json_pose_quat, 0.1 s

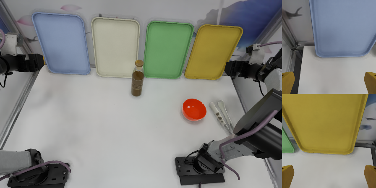R 356 -498 230, 83 6 -55, 3 -100 -6, 85. L 391 374 222, 82 -14 -55, -12 -99 8, 84. Camera -119 1 707, 57 -11 -82, -7 -99 9
{"right": {"position": [0.356, -0.498, 0.230], "rotation": [0.034, -0.881, -0.001, -0.472], "gripper": 0.085}, "left": {"position": [0.391, 0.374, 0.222], "rotation": [0.063, 0.881, -0.033, 0.468], "gripper": 0.084}}

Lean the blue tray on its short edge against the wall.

{"right": {"gripper": 0.084}, "left": {"position": [0.388, 0.373, 0.233], "rotation": [0.052, 0.875, -0.046, 0.478]}}
